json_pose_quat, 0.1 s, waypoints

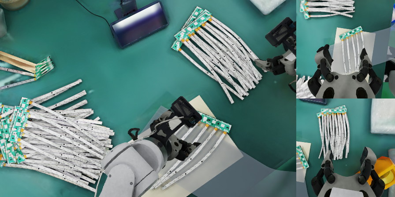R 374 -448 94, 71 8 -70, 12 -99 1, 89. L 330 -132 98, 9 -68 -72, -99 -15 1, 90. Camera 254 28 1018, 20 -14 -97, -57 -82 0
{"right": {"position": [0.374, -0.448, 0.094], "rotation": [0.018, -0.919, -0.059, -0.390], "gripper": 0.089}, "left": {"position": [0.330, -0.132, 0.098], "rotation": [0.246, 0.704, -0.605, 0.278], "gripper": 0.090}}

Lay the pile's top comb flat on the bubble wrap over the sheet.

{"done": true}
